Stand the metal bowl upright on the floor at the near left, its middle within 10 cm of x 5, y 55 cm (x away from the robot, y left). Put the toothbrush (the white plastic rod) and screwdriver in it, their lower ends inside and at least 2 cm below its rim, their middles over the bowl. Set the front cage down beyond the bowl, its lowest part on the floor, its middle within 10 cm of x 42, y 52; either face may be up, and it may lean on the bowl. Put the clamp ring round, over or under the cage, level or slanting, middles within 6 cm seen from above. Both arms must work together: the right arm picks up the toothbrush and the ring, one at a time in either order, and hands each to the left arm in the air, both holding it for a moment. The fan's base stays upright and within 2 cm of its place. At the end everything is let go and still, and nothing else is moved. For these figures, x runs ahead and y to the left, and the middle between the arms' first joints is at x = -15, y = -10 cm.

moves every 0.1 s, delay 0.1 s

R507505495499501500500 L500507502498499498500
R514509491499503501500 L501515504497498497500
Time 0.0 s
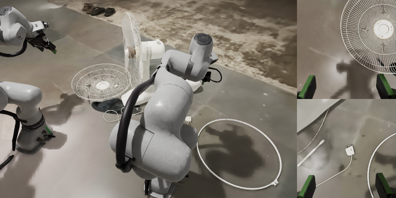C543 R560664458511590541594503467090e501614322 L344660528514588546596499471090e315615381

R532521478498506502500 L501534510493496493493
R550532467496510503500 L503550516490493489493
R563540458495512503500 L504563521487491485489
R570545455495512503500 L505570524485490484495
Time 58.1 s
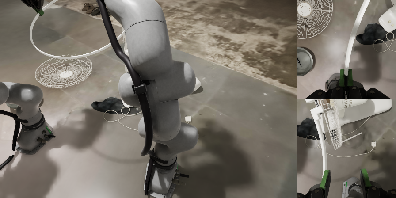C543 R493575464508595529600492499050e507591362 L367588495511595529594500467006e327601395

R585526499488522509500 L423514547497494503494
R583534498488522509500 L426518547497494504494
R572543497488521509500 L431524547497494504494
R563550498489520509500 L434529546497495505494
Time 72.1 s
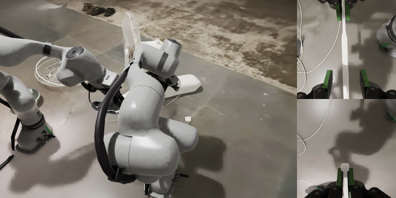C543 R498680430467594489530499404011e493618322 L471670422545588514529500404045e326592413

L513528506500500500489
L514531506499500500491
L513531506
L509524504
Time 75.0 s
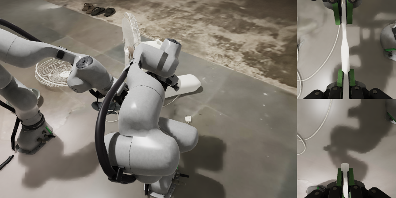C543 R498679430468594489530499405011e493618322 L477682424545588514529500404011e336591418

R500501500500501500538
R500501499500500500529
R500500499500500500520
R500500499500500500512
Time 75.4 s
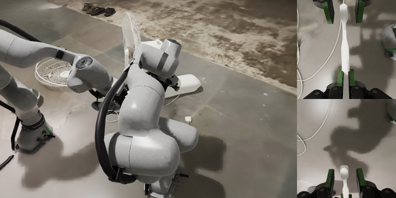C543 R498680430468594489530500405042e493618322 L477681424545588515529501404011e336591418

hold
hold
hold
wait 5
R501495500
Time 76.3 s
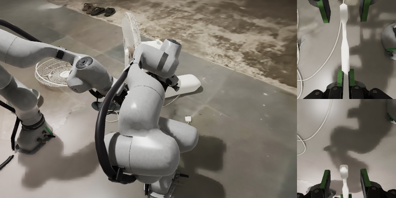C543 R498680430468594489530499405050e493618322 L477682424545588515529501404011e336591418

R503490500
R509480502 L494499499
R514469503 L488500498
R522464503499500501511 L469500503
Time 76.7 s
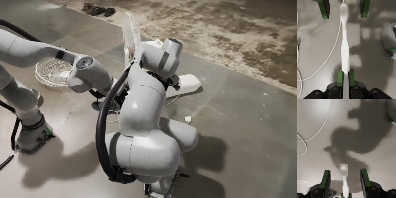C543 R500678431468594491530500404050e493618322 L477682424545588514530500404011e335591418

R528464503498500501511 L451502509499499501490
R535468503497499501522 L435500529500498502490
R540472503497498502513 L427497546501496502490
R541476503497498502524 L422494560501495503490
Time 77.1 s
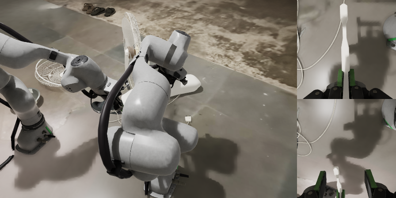C543 R509669432469595493528502404066e494615324 L466684428541590512532498405011e327591416

R541477504496498502515 L420493565500495503490
R532481503496498502516 L420494566499495503490
R524484502496497502510 L420495564498496503490
R514488501497497502500 L421497562497496503490
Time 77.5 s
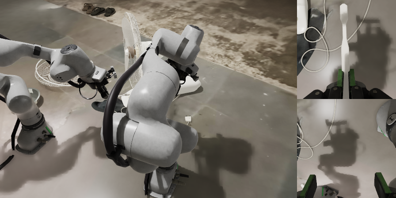C543 R520665433468594493527502404089e495610329 L445683448534593514539500408011e311595412

R507491500497497501500 L422498560497496504490
R503492499497498501500 L423499559497496504490
R501493498497498501500 L423499560498497504490
R501494498498498501500 L422501562499497504490
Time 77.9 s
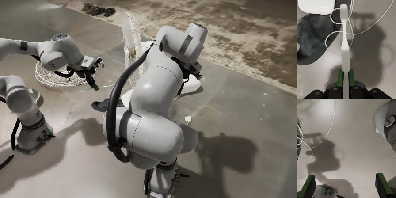C543 R523664433467594492528501404090e496608331 L423682468528595511545497411011e300600408

R501494498498498501500 L422503561499497504490
R501495499 L422506558499497504490
R501497500 L422508556499497505490
L421511553499498505490
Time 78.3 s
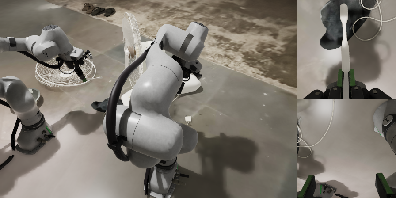C543 R523662433467594490529500404090e496607332 L398683490522597510552498415011e297605402

L421512551499498504490
L421515549499499504490
L421517546498499504490
L420520544498500504490
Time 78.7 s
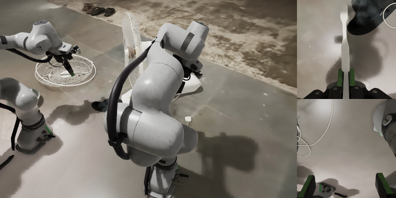C543 R523662433466594489530500404090e496606333 L377685504517598510556499417011e299605399

L420523543498500504490
L421525540498500504490
L423524539498500504490
L425524534499501503490
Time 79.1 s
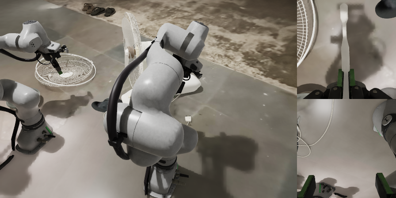C543 R523662433466594489530500405090e496606333 L349692517513599508560499420011e305602400

L426524529499501503490
L427525521499501503490
L427525514499501503490
L429525505500502502490
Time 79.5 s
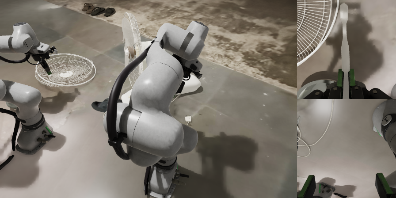C543 R523662433467594489530500405090e496606333 L329698523510599506562499421011e309598405

L430525498500502502490
L432525489501503501490
L433525482501503501490
L436525474502503501490
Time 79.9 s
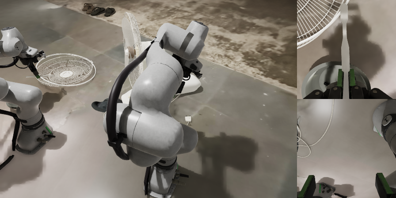C543 R523662433467594490530500405090e496606333 L305706521508600505563498422011e312597407

L438527468502504501490
L441528464502504500490
L443529462502504500490
L445528463502504500490
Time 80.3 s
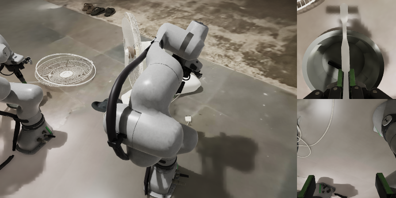C543 R523662433467594490530500405090e496607333 L284713510508600504564498423011e313597405

L447528465502504500490
L459523473502504500490
L468518481502504501490
L481511492501505501490
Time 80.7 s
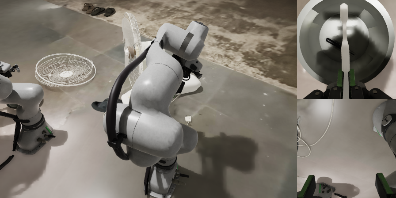C543 R523662433467594489530500405090e496607333 L271719500509599505564498423011e314597404

L490506498501505502490
L495504502501504502490
L498503503501504501490
L499503503501504501490
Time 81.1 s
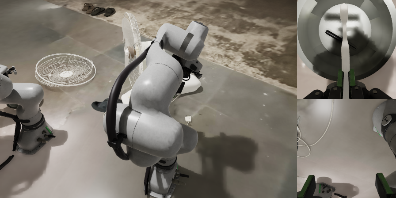C543 R523662433467594489530500405090e496607333 L268720498509599505563498423011e314597405

L499502503502504501490
L499502503501503501490
L501502502
L502502502
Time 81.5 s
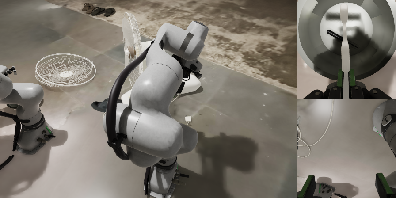C543 R523662433467594489530500405090e496607333 L267720499508600506561500421011e314597406

L502501501
hold
hold
hold
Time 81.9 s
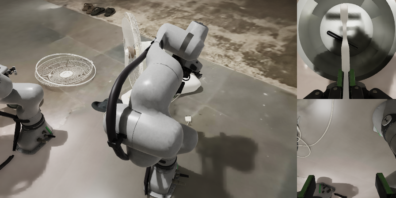C543 R523662433467594489530500405090e496607333 L267721499508600506561500420011e313597406

L501509499
L501517499
L502537498
L502553496
L501553496
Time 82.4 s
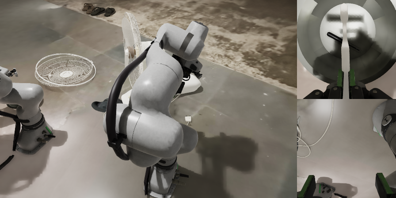C543 R523662433467594489530500405090e496607333 L267726499508599508561501421011e311596410

L500546495
L498531497
L497521498
L497512498
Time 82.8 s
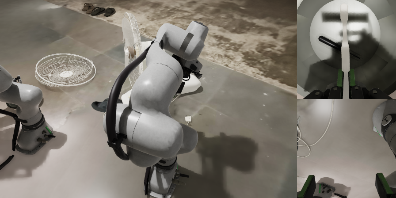C543 R523662433467594489530500405090e496607333 L268739498508599507560501420011e307593424

L498506499e498499511
L499502500e498500503
hold
L499499502501499499520
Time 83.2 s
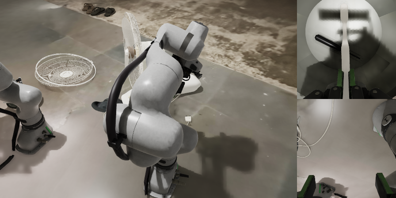C543 R523662433467594489530500405090e496607333 L268741498507600505560500420011e306592429

L499499502501499499520
L500499502501499499520
L500499502501499499512
L501499502
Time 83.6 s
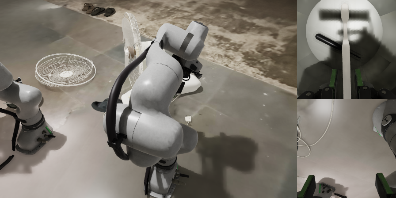C543 R523662433467594489530500405090e496607333 L267741498507600505560500420030e306592429

L501499502
L501499501
hold
hold
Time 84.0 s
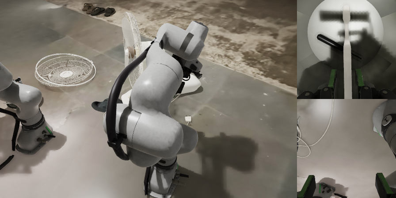C543 R523662433467594490530500405090e496607333 L267741498508600506561500421032e306592429

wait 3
L501494499
L501488499
L501472498
L500458498
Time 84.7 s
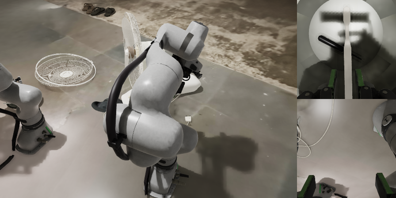C543 R523662433467594490530500404090e496607333 L268739499509599506560500420032e307593424

L498441498500499501511
L497429498500499501511
L497419498501498502540
L497414496501498503535
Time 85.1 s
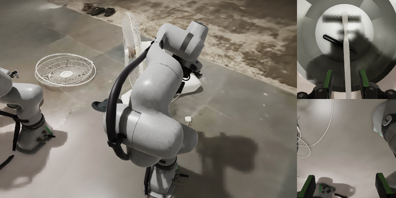C543 R523662433467594490530500404090e496607333 L268725499511599505559498419043e311596410

L498427495500498503540
L500443494500497502536
L501467495499497501527
L502485495498497501517
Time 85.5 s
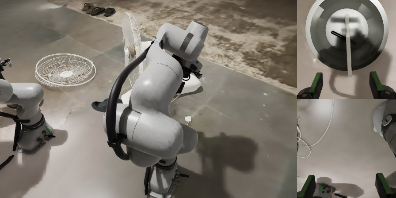C543 R523662433467594490530500404090e496607333 L267704499509599508558501419078e317602395

L501496496497497501508
L500499496496496501500
L500500496496496501500
L500500496496497502500
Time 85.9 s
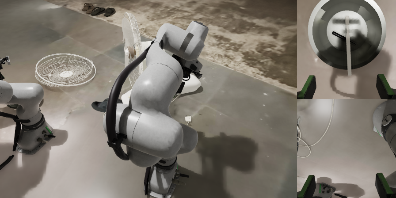C543 R523662433467594490530500404090e496607333 L268701499510599509559501419090e317604392

L499500497497497502500
L498501497498498502500
L497501497
L497502497
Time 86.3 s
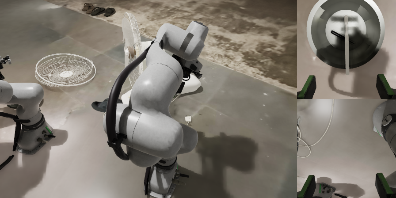C543 R523662433467594490530500404090e496607333 L268701499509599507561500420090e318604393

L498501498
L498501499
hold
hold
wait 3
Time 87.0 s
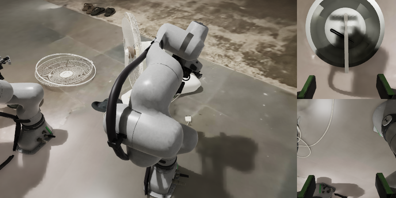C543 R523662433467594490530500404090e496607333 L267701498508599506561500421090e318603393

hold
hold
hold
hold
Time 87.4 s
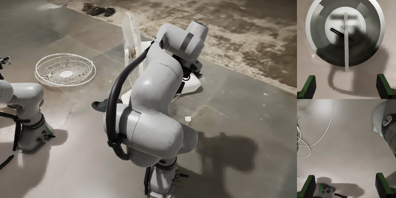C543 R523662433467594490530500404090e496607333 L267701498508600506561500421090e318603393

hold
hold
hold
hold
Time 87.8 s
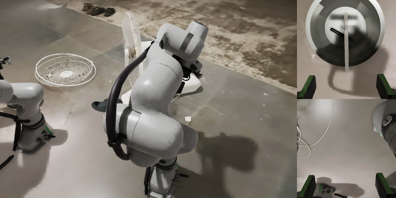C543 R523662433467594490530500404090e496607333 L267701498508600506561500421090e318603393

done
